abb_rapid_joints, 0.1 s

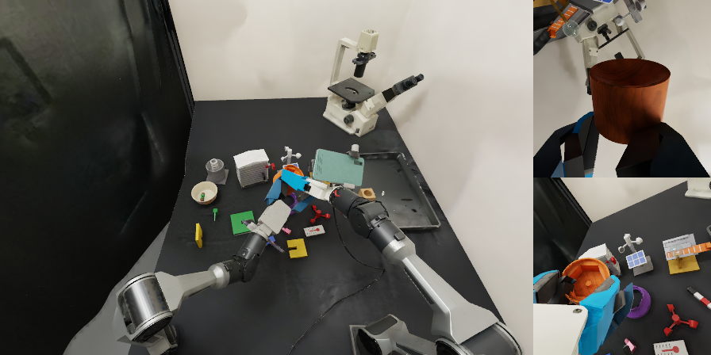R joints 23 68 -56 4 17 164, 415 -89 253, 79 41 -45, 15 -85 -51, 78. L joints -54 94 -46 -37 -51 9, 395 -67 227, 89 -45 6, 36 77 53, 103. Camera -112 -6 858, 66 1 -75, 1 -100 -1
T_ROB_R: MoveAbsJ [23.2,67.6,-56.2,4.4,17.3,164.4], vmax, fine, tool0;
T_ROB_R: g_MoveTo 78.3;
T_ROB_L: MoveAbsJ [-54.2,94.1,-45.8,-36.9,-51.2,9.5], vmax, fine, tool0;
T_ROB_L: g_MoveTo 102.9;

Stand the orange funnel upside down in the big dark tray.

T_ROB_R: MoveAbsJ [21.0,69.6,-58.2,4.1,18.5,163.0], vmax, fine, tool0;
T_ROB_R: g_MoveTo 67.5;
T_ROB_L: MoveAbsJ [-56.5,88.0,-39.0,-41.1,-51.5,12.3], vmax, fine, tool0;
T_ROB_L: g_MoveTo 103.5;
